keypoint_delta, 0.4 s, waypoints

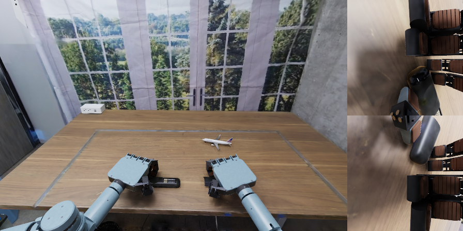R 156 517 431, -1 99 16, -16 16 -97, 37, tips -75 -77 106, -83 -130 117, -56 -132 113, -14 -82 62, 5 -92 53. L -93 518 434, 12 99 8, 2 -8 100, 39, tips -73 78 105, -80 134 114, -52 134 110, -12 82 61, 8 92 53. Base. Camera 526, 0 47 88, 100 0 0

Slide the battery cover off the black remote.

R526501500497501498500500507t499500500i500500500m500500500r500500500l500500500 L499500502496503464498497533i500499500m500500500r500500500l500500500 B500500500
